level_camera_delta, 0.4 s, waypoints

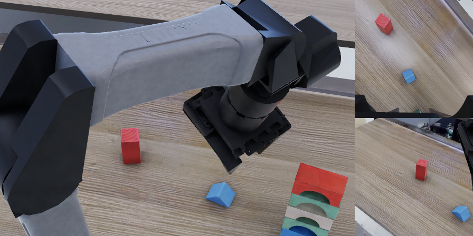R 91 619 462, -14 92 37, 81 -12 58, 49. Camera 764, 0 76 65, 100 0 0

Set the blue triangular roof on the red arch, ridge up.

R483593535492445495501
